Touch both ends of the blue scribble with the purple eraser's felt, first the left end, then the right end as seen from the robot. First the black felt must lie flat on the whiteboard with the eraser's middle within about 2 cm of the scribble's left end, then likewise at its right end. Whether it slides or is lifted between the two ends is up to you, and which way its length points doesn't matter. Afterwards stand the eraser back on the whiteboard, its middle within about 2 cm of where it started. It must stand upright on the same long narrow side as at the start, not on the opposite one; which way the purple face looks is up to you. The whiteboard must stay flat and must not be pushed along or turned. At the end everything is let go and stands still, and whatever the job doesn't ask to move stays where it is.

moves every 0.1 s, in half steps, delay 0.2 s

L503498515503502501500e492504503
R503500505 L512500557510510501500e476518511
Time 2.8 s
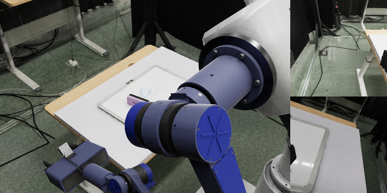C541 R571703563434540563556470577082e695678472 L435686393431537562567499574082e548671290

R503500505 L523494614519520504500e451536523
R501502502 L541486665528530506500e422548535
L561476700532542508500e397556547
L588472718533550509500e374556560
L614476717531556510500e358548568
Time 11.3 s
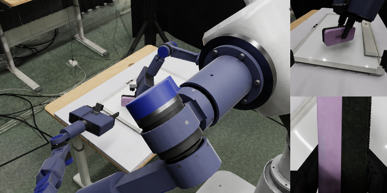C541 R486741513455589490490506599027e601679492 L464720477548531582586500449082e447663339

R488486489497466507490
R488484489497466509490
R489484488497464509490
R491484489497464507490
R489484491497464507490
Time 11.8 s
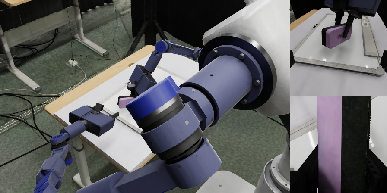C541 R483738509455585473456506590027e598676501 L464720477548531582586500449082e447663339

R490482492498464508490
R490480492498464508490
R492480491497464507490
R492480491496464508490
R491480494497464509490
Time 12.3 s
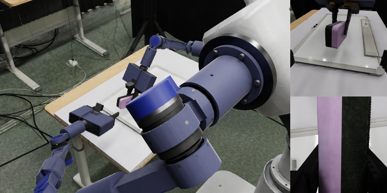C541 R481734506462582457428503569027e591668508 L464720477548531582586500449082e447663339

R491478494498464508490
R495484496498480504490
R497492499
hold
hold
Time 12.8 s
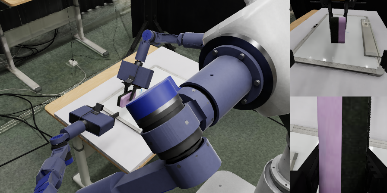C541 R479730505469579448414499550027e583660513 L464720477548531582586500449082e448663342

hold
L515510526e506504527
L547530584e525510587
L576538627e543512633
L568522609e541504612
L533506550e519500550
L507500510
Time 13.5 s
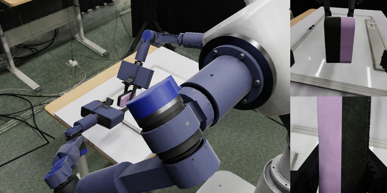C541 R479730505469579448414499551027e583660513 L476726497549530582586499449082e452665356

hold
hold
hold
hold
L500500500500500500460
L500500500500500500460
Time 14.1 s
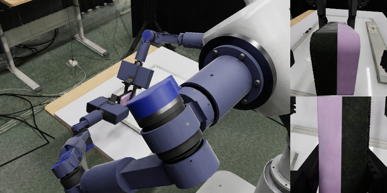C541 R479730505469579447414499551027e583660513 L476726498549530582586499449082e454665361

L500500500500500500460
L500500500500500500465
L500500500500500500477
L501500502500500500489
L500500500500500500490
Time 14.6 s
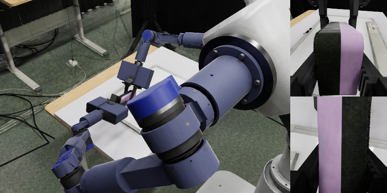C541 R479730505469579447414500550027e583660513 L476726498548530582586499449027e454665361

L502500499500500500490
hold
R498500501500500500540
R500500500500500500540
R500500500500500500534
R499500498500500500517
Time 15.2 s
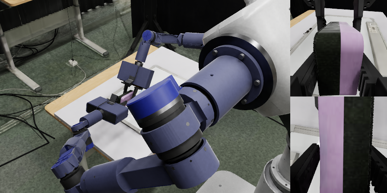C541 R480731505469579447414500550054e583660513 L476726498548531582586499449027e454665361

hold
hold
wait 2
R501498502 L500500500478486464490
R501496502 L500500500457472428490
R501494502 L498498501452468417490
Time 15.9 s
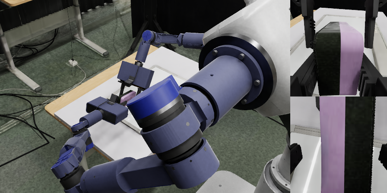C541 R480730505469579447414500550071e583660513 L476727498548531582588485454027e453664361

R501494502 L498500501452468417490
L498500501453470419490
L497498499453470419490
L498498501452470417490
L498500501450468418490
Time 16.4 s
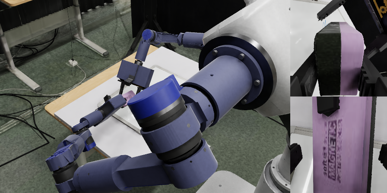C541 R479729505469579447414500550071e583660513 L476726498548531582551414503027e450660363

R500500500500500500468 L498498501473482456490
R500500500500500500468 L500498500494496492490
R500500500500500500479 L500500500
R500500500500500500489
R498500501500500500489
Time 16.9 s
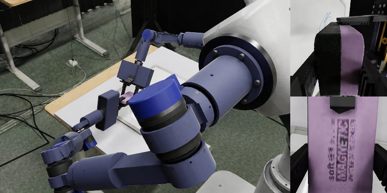C541 R479729505469579447414500550050e583660513 L476726498548532582516405528027e448658364

R500500500500500500489
L500500500500500500540
L499500498500500500540
L500500500500500500528
L500502500500500500512
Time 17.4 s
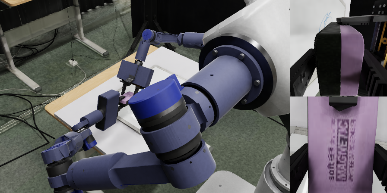C541 R479729505469579447414500550050e583660513 L476726498548532582516405528054e447658364

hold
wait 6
R529538548518500491490e510502515
R590604642547500473490e530502545
R607608667552500470490e533500553
R558550591526500485490e517498529
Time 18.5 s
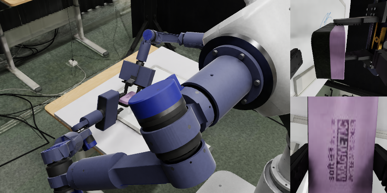C541 R488739517477588460413500550050e585660516 L476726498548532582516405528066e447657364

R513510520505500497490
hold
hold
hold
hold
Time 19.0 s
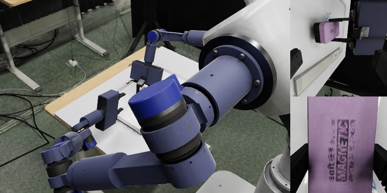C541 R496746530483594471414500551050e589660521 L476726498548532582516405528066e447657364

R498502501
R499506498
R500508500
R500508500
R500508500
R500508500
R500508500
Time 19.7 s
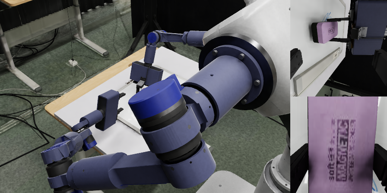C541 R496748529483594471414500551050e588660521 L476726498548532582516405528066e447657364

R500508500
R500506500
R500506500
R500508500
R500506500
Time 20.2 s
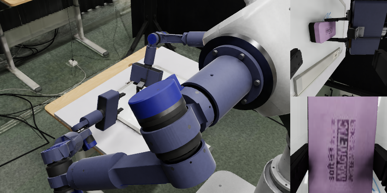C541 R496750529483594470414500551050e587659521 L476726498548532582516405528066e447657364

R500504500
hold
hold
hold
R505500504
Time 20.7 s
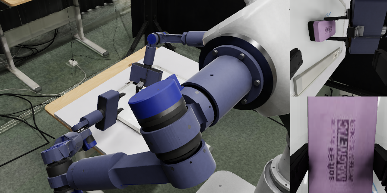C541 R495750530483594471414500551050e587659521 L476726498548532582516405528066e447657364

R508496509
R514496514
R518498519
R521500520
R519500518
R521502520
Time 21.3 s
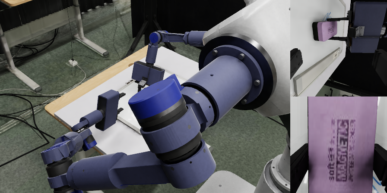C541 R499749533482594471414500551050e590661523 L476726498548532582516405528066e447657364

R519500521
R521500520
R519500518
R519502518
R518502519
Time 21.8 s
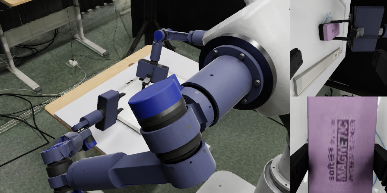C541 R504750538483594471414500551050e595663525 L476726498548532582516405528066e447657364

R519500521
R521500520
R521500520
R519500518
R519500518
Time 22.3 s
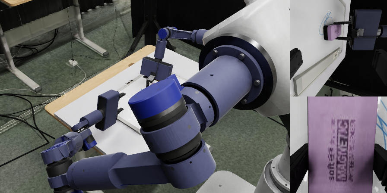C541 R509750543483594471414500551050e599664528 L476726498548532582516405528066e447657364

R519502521
R519500521
R519500518
R521502520
R519500521
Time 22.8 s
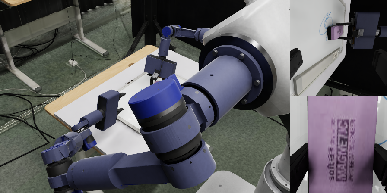C541 R514750548483594471414500551050e603665530 L476726498548532582516405528066e447657364

R518500519
R518500517
R512500511
R509502511
R511502512
